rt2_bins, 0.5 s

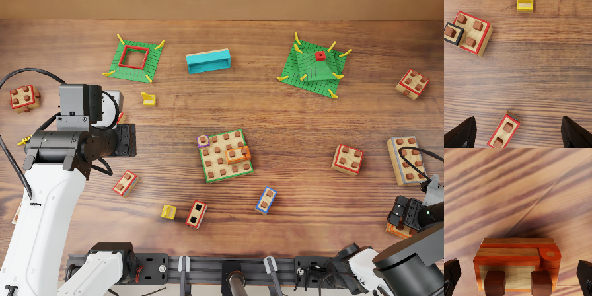R 107 -424 43, 0 0 -100, -42 -91 -1, 84. L 267 251 186, 46 0 -89, 2 -100 1, 61. Camera -7 14 837, 36 2 -93, 2 -100 -1

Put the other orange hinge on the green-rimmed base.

0 128 128 118 128 128 128 26 128 128 128 128 128 128 89
